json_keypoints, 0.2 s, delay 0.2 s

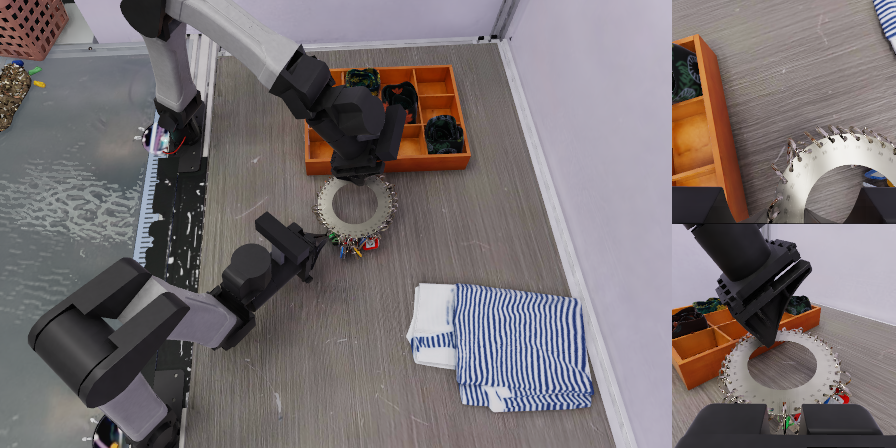R 291 -2 59, 71 68 -17, 69 -72 1, 1. L 370 121 83, 55 -10 -83, -31 -95 -9, 28. Camera 291 -361 832, 3 45 -89, 100 -7 0
{"right": {"points": [205.4, -84.4, 78.8, 283.3, 5.3, 58.7, 298.2, -10.1, 58.8]}, "left": {"points": [304.5, 133.4, 182.1, 363.0, 98.6, 80.4, 377.8, 144.3, 84.7]}}

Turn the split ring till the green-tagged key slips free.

{"right": {"points": [208.3, -80.3, 90.3, 286.6, 10.4, 78.3, 300.6, -3.9, 78.2]}, "left": {"points": [304.0, 134.0, 178.2, 365.3, 114.3, 76.5, 371.5, 133.2, 78.5]}}
